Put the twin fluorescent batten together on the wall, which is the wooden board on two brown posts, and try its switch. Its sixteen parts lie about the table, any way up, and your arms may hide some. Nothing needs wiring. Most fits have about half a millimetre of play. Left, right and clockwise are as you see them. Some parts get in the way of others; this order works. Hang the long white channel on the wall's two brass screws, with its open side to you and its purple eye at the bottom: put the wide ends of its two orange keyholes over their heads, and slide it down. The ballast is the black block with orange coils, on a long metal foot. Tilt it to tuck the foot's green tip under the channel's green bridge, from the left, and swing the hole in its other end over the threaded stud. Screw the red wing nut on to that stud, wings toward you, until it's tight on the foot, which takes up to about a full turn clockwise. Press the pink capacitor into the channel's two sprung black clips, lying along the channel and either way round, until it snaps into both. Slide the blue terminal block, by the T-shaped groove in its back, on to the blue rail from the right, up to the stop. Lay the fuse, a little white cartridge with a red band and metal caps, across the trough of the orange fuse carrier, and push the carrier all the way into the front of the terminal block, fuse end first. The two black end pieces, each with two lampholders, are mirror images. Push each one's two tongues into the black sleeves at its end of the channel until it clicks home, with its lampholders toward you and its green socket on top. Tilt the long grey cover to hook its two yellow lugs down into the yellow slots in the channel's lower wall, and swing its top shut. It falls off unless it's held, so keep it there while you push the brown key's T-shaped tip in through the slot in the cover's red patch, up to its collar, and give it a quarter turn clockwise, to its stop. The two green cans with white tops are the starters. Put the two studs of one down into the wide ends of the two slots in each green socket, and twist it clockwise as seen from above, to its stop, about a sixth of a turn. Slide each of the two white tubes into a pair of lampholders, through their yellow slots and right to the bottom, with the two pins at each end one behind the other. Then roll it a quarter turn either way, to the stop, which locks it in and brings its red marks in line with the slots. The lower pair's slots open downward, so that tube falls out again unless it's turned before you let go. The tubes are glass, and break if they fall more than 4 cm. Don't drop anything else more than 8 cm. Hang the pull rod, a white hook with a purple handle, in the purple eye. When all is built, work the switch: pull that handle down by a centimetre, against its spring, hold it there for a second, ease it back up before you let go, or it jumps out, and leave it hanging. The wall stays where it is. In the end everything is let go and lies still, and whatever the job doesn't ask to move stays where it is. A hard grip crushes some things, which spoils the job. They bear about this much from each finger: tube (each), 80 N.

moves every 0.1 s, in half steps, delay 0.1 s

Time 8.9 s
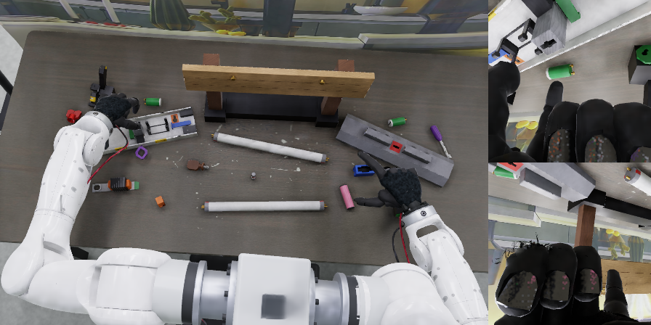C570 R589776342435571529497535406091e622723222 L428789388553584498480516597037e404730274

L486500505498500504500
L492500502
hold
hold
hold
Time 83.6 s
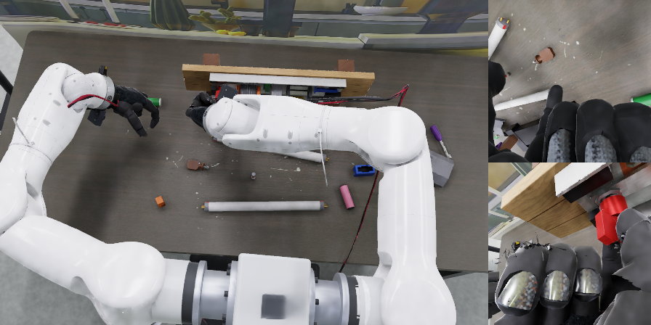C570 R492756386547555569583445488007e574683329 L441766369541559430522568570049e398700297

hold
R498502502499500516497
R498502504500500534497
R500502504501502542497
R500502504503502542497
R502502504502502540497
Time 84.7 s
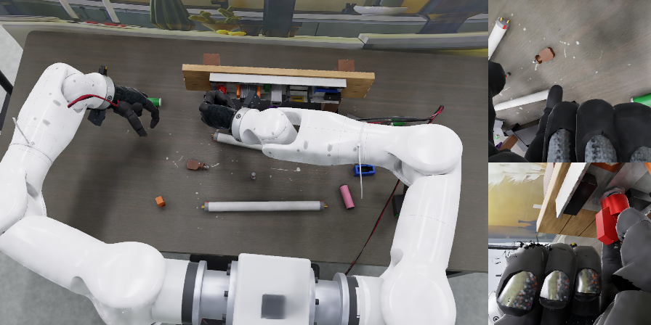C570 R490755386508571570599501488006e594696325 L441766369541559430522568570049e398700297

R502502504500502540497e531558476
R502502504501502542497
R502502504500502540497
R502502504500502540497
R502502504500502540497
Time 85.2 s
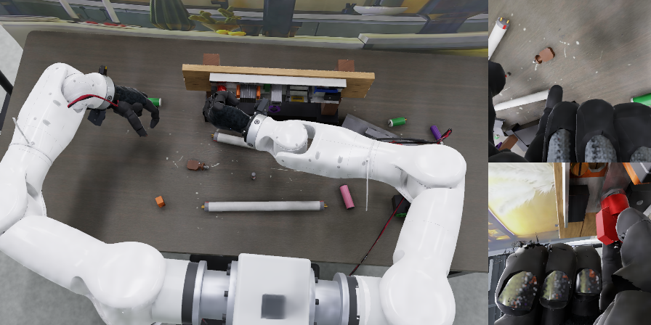C570 R489755387482568571592537488006e600709319 L441766369541559430522568570049e398700297

R502504504500500540497
R502504504500500538497
R502504506500502534497
R502504504500502534497
R502504504500502534497
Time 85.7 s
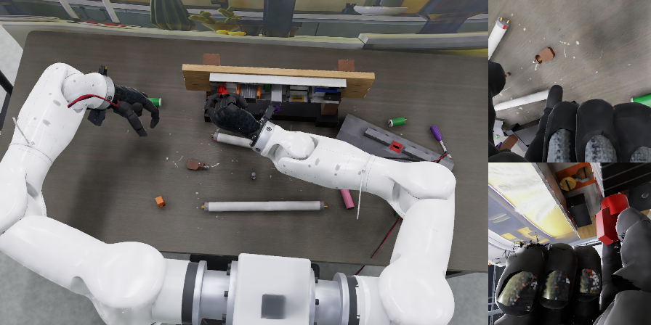C570 R489754387458556572572569489006e598722314 L441766369541559430522568570049e398700297

R502504504500502534497
R502504504500502534497
R502504506500502532497e468560466
R502504506500502528497e466558464
R502504506498502530497
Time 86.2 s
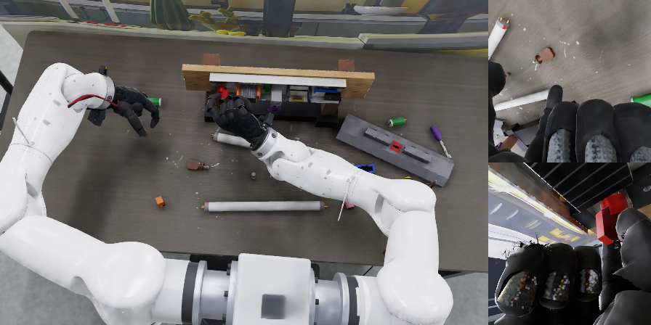C570 R489754387445542572551585490006e592733308 L441766369541559430522568570049e398700297

R502504504498502530498
R502504506500504528498
R502504506500502528498
R502504506500502526498e446536469
R502504506499502524498e446530469
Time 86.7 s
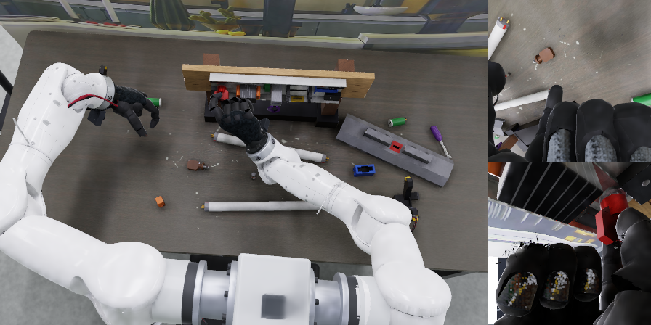C570 R489753387435524573526596491006e580742302 L441766369541559430522568570049e398700297

R502504506497502524498
R502504506497502522498
R502504506497502520498
R502504506497502518498
R502506506497502510498
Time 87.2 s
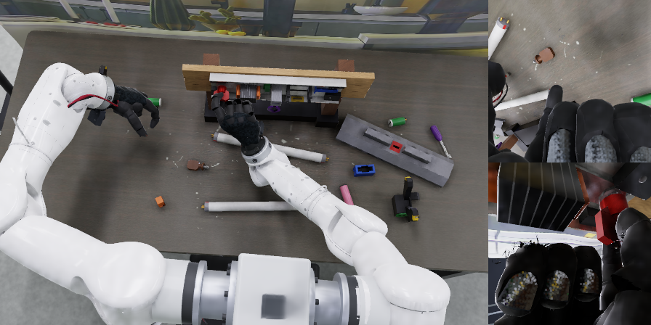C570 R489753387432512573508599492006e569746298 L441766369541559430522568570049e398700297

R502506506
R502506504
R502506504
R502504504
R502504504
R502506504
R502506504
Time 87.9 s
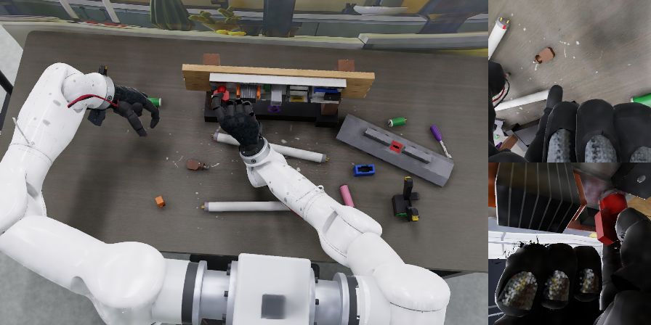C570 R489753387432510573505599491006e567746297 L441766369541559430522568570049e398700297

R502506504
R508506500498500500540
R512506493498500500540
R513504489498500500540
R509502485500500500518
R507502488500500500508
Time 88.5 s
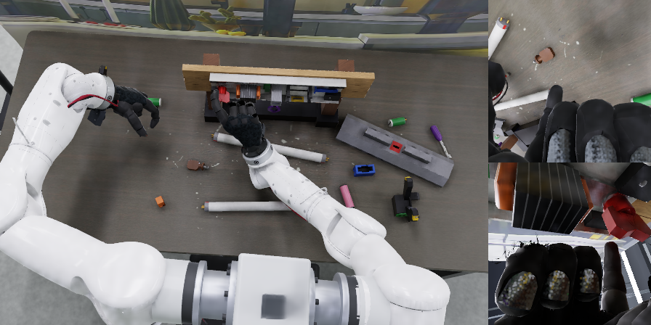C570 R491753386433511573505599490053e571747296 L441766369541559430522568570049e398700297

R504502494501504484500
R502500496502510468500e560502492
R502492494504510464500e568496496
R502490496502512468500
R500492494504510464500
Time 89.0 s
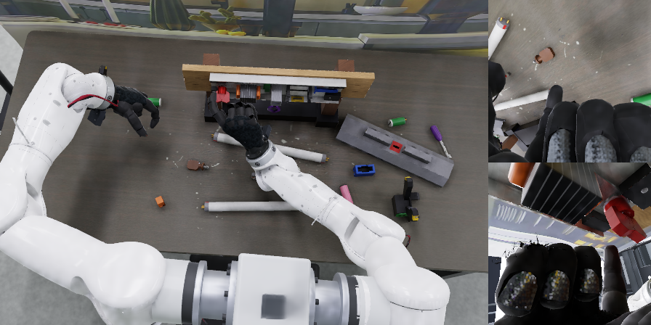C570 R492755386443525578526596489054e581747295 L441766369541559430522568570049e398700297

R496488492504508464500
R498490494506508464500e540488500
R496492492506506464500e532494492
R504494498504510466500
R502492498506510464500
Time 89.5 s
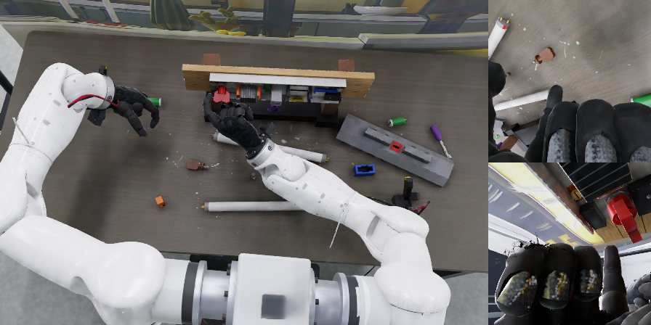C570 R492754385461539584556582488054e592743297 L441766369541559430522568570049e398700297

R498490496508508463500
R496492494508506463500
R496494496508506463500
R496494496510506463500
R496494496510504463500
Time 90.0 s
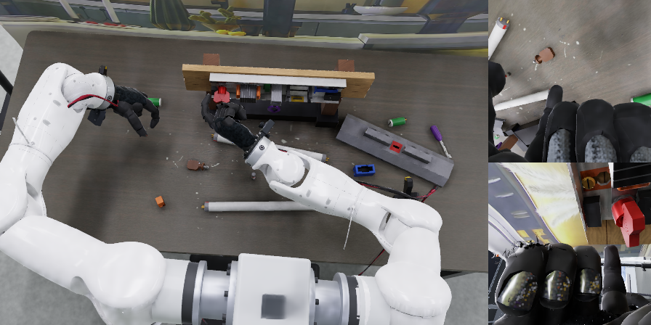C570 R492753385483543589579559487054e597738300 L441766369541559430522568570049e398700297

R498494496510504463500
R498494498510504463500
R496494496510504461500
R496494496512502461500
R494494496512500463500
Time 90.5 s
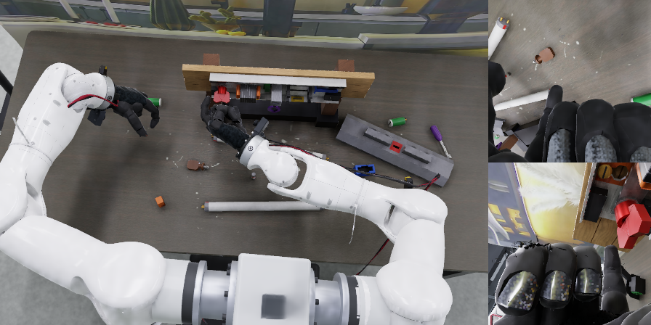C570 R492753385503537593595527487054e598733305 L441766369541559430522568570049e398700297

R494496498510500463500
R494494496512500463500
R494494496507500478500e494494508
R494498496502498494500e496504498
R496500498
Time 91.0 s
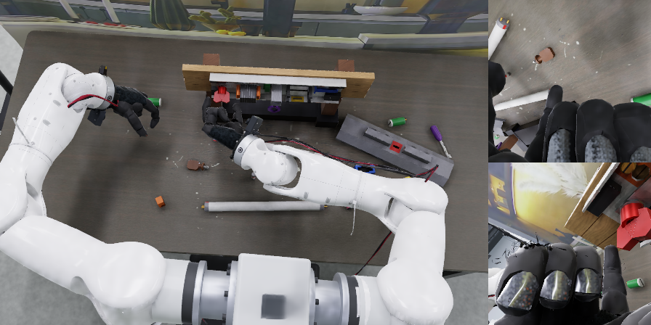C570 R491752385511529595599505487054e598729309 L441766369541559430522568570049e398700297

hold
hold
R500502498505500484500
R498504496508500467500
R492498494512498463500
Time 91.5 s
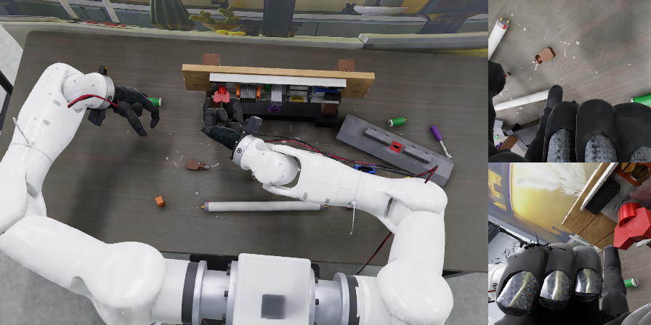C570 R492753385515525596599494487054e597728310 L441766369541559430522568570049e398700297

R492494496512496463500
R494498496512496461500
R494496496512494461500
R492496496510494461500
R494496498510494461500
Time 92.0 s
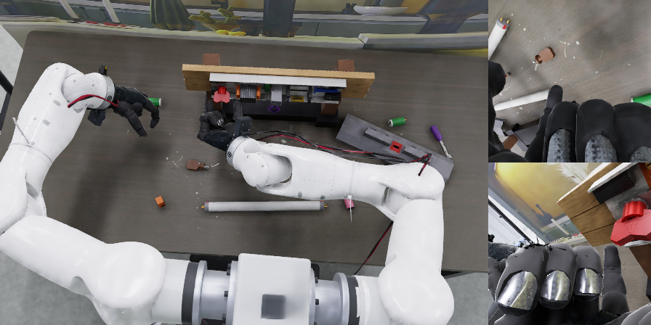C570 R491753384517511598593465488054e594721316 L441766369541559430522568570049e398700297

R494496498512492463500
R496498498512492461500e478436535
R496500500510492461500e472428536
R496496502512490461500
R500500502510490459500
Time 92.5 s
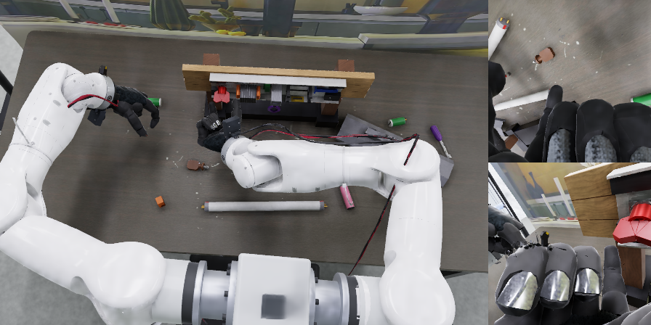C570 R490753383512498599577437489054e588708324 L441766369541559430522568570049e398700297

R498500500508490459500
R498498502508490461500
R498498502508490461500e453418517
R500498502508490461500e449414513
R500494504510488459500
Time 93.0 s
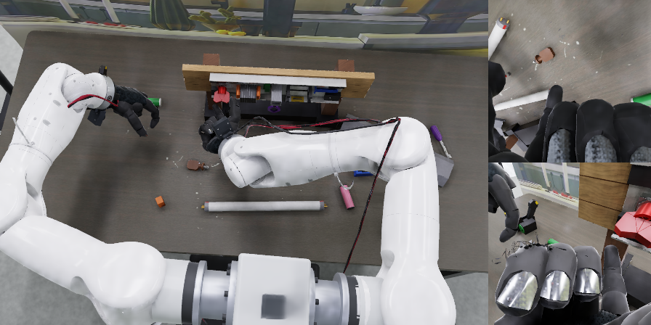C570 R489754383501490600552415491054e579692328 L441766369541559430522568570049e398700297

R502498504508488459500
R500498504506488460500
R500498504504488462500
R500496504504486462500
R502496504504486462500e439436480
